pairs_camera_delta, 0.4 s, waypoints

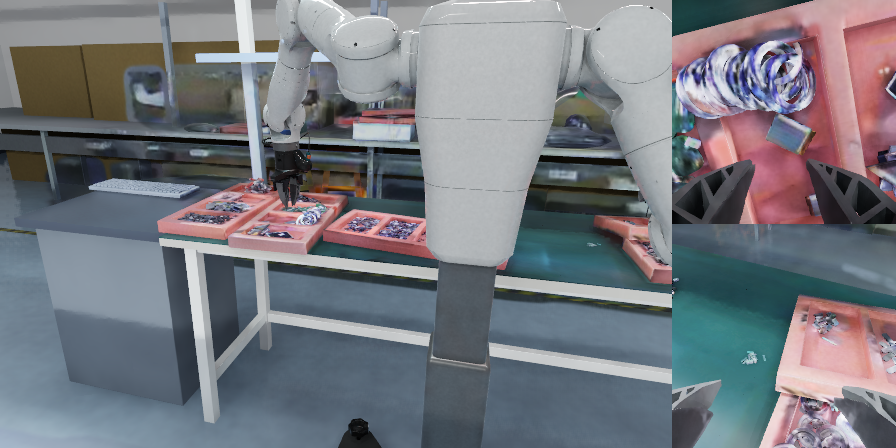R 753 -57 1081, -5 32 95, 100 -3 7, 79. L -138 -62 1377, 3 95 32, -47 30 -83, 34. Camera 464, 0 -95 -32

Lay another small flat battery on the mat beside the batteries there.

L: position x=-5 y=+10 z=-4 rotation rx=-0.4 ry=-25.7 rz=-12.2 grip=+1
